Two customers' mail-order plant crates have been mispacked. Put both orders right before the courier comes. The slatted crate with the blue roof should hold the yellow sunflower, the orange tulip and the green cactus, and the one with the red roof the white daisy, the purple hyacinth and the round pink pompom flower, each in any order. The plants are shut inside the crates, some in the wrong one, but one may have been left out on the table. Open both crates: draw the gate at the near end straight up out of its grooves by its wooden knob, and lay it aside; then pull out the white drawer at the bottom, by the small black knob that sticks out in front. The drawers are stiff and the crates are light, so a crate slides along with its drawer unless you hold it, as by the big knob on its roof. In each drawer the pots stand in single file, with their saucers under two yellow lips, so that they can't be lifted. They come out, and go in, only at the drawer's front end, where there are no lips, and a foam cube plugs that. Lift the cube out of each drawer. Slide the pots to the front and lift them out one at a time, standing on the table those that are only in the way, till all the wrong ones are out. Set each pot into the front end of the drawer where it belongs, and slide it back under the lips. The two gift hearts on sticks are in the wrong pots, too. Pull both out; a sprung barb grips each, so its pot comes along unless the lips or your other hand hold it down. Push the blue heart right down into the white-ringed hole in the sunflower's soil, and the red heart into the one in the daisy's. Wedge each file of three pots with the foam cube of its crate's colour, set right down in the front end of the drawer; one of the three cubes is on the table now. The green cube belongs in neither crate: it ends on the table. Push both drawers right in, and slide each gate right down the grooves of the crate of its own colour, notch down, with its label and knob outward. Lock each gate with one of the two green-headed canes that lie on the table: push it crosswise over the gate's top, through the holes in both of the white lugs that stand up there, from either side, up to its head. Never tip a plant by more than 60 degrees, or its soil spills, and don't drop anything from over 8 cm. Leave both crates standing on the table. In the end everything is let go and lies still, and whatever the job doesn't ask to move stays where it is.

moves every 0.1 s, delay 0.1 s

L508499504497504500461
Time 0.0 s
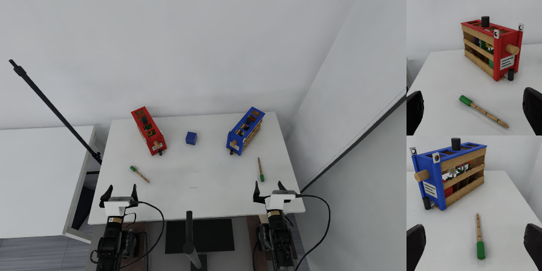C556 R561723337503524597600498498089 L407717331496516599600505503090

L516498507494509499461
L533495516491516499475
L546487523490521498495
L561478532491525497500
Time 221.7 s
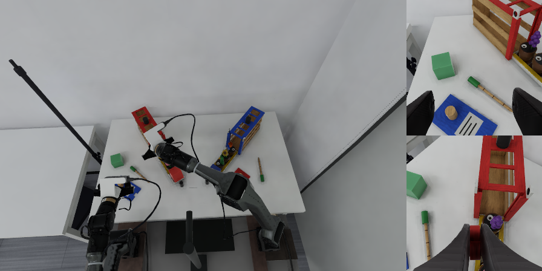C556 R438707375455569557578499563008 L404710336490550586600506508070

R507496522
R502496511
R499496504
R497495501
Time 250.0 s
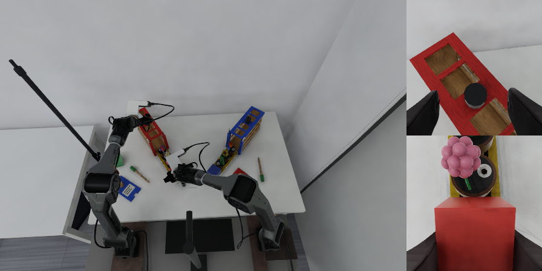C556 R459745358475588541585500552045 L416709416505570571600500494061

R497498501
R498499501
hold
hold
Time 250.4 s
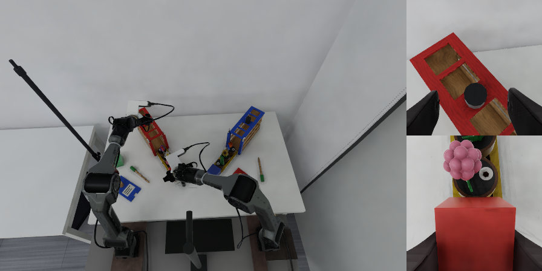C556 R458745359474587541586502552045 L416709416505570571600500494061

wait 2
R502500498499497498500
R504500496497496496500
R506502495494495494500
R507504494491496492500
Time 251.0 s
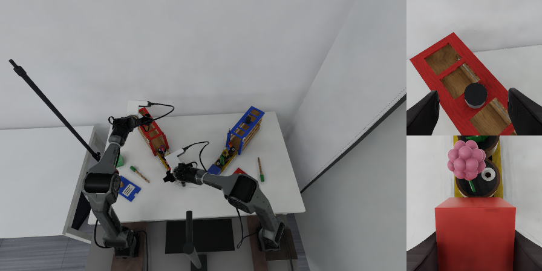C556 R458744358473588540584501555045 L416709416505570571600500494061

R508508495489498491500
R508514496487500490500
R508518495486501490500
R508519494487501491500
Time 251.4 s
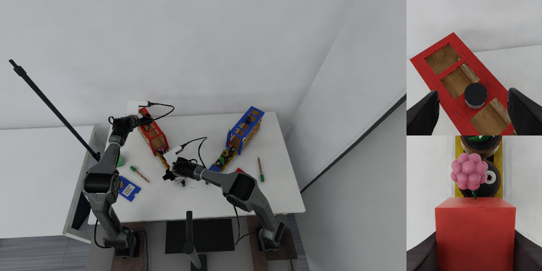C556 R458743359477592533582500557045 L416709416505570571600500494061

R508516493490500493500
R508515493492500494500
R508515492494500495500
R508515492494501495500
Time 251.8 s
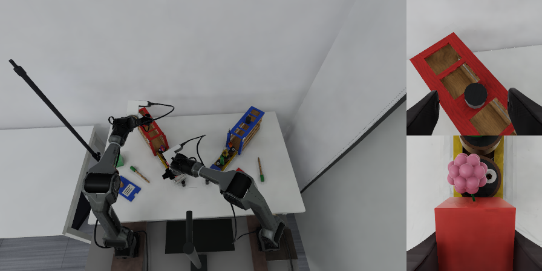C556 R458744359480594528582500557045 L416709416505570571600500494061

R508515492494501495500
R508515492494501495500
R507513493495501496500
R505509495496501497500
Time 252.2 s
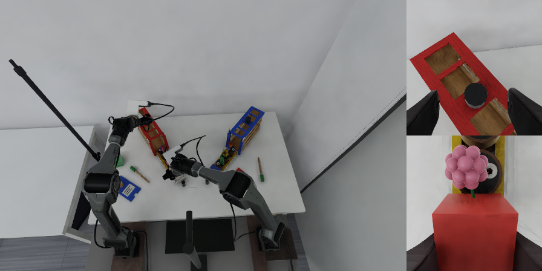C556 R459745358482595526582500557045 L416709416505570571600500494061

R504505497
R503503499
hold
R498496501
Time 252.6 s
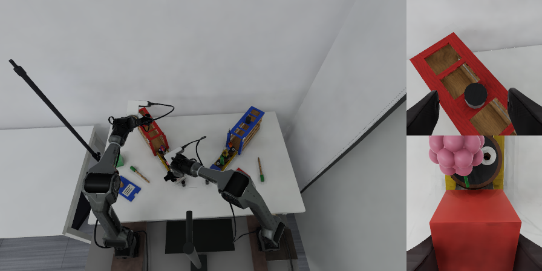C556 R461748357486596522583499556045 L416709416505570571600500494061

R498496500
R498496500
R498496500
R498496500
R498497500
R498497500
R498497500
R498498500
hold
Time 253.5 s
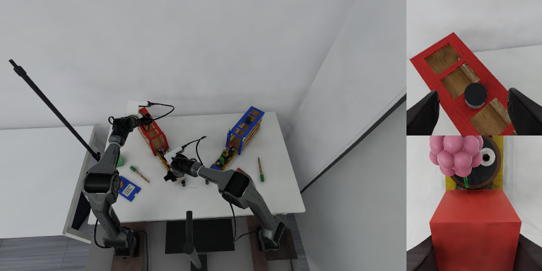C556 R461748357486596523583499556045 L416709416505570571600500494061

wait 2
R498499502
R497499503
R497499505501500501500
R497501505
R497502506
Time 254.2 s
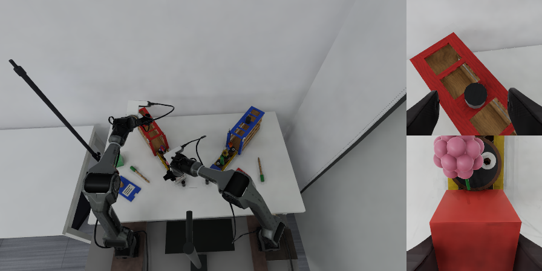C556 R460747358485596523583500556045 L416709416505570571600500494061

R496502507501501501500
R497503506
R499504505
R500505502
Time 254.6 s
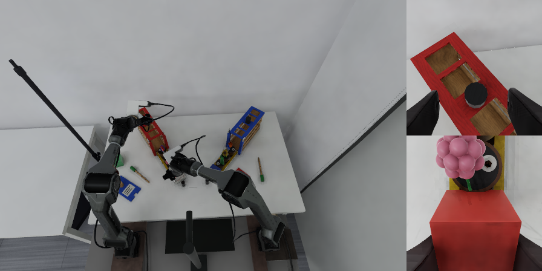C556 R459746358484596524583500556045 L416709416505570571600500494061

R500506500500500499500
R500508499
R501509499499500498500
R501509499
R501508500
R501507500
R501507500
R501507500
R501507500
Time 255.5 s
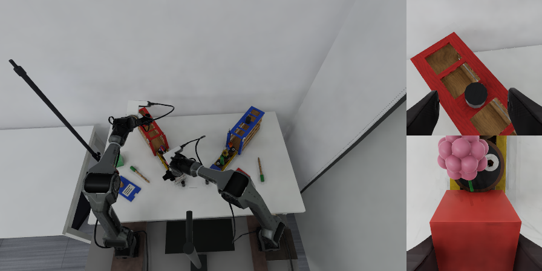C556 R459747358484596523582500557045 L416709416505570571600500494061

R501505500
R501503501
hold
hold
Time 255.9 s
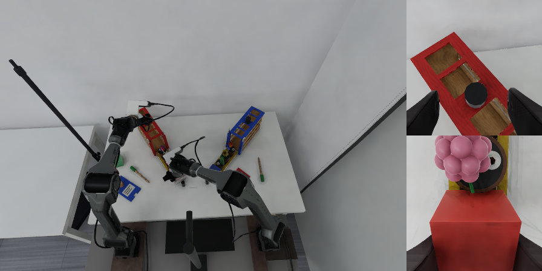C556 R459749357485596523583499556045 L416709416505570571600500494061

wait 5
R502499498
R504499496499499499500
R506500496496500497500
R507500496494500495500
R506501497490500493500
R506504497486500492500
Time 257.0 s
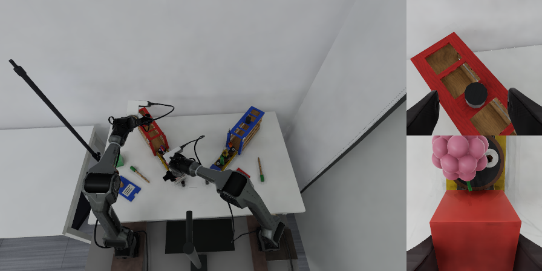C556 R460748357488597521583498556045 L416709416505570571600500494061

R506506496486500493500
R506505495488499494500
R504504494492499496500
R503502494494500498500
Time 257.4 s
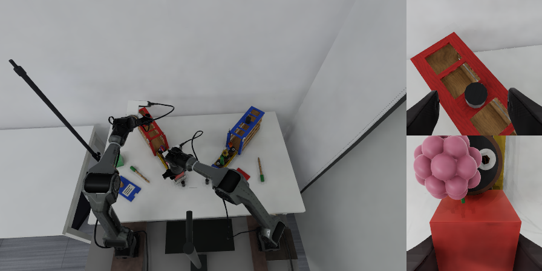C556 R461749358495599510582498557045 L416709416505570571600500494061

R503501494496500499500
R503501494496500499500
R503501494497500499500
R503501495
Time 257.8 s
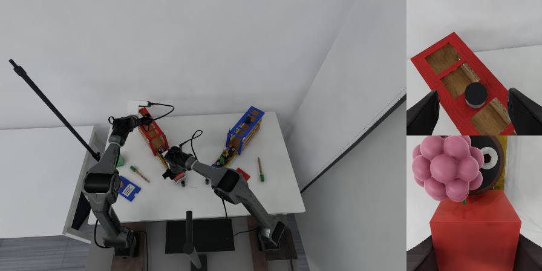C556 R461749358496600508582498557045 L416709416505570571600500494061

R502500497
R501500498
R502500498
hold
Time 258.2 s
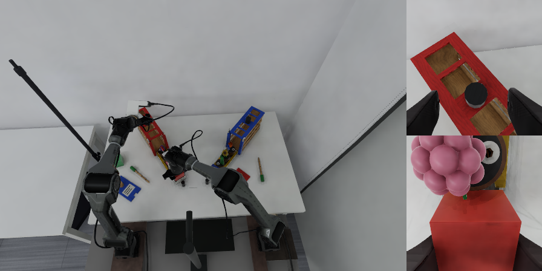C556 R461749357497600507582499557045 L416709416505570571600500494061

hold
hold
hold
hold
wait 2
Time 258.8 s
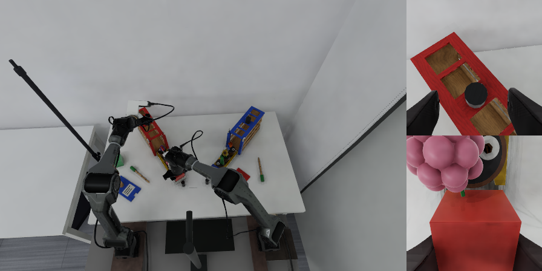C556 R462750356497600506582499557045 L416709416505570571600500494061

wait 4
R498500500
R497500499
R497500500
R496500500
R496502500
R497505500
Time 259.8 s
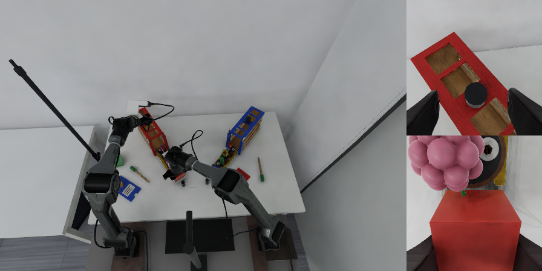C556 R462749357497600507582499557045 L416709416505570571600500494061

R497506500499499500500
R498508499
R498510499
R498511500499500499500
R497512501
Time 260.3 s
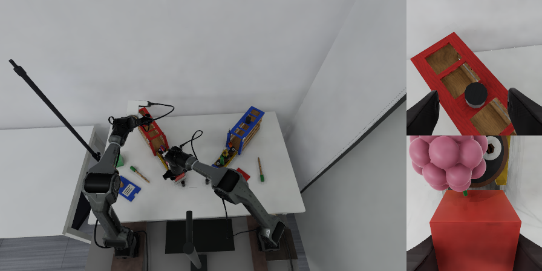C556 R462750356497600506582499557045 L416709416505570571600500494061

R497512502
R496509503
R496506502
R497505502
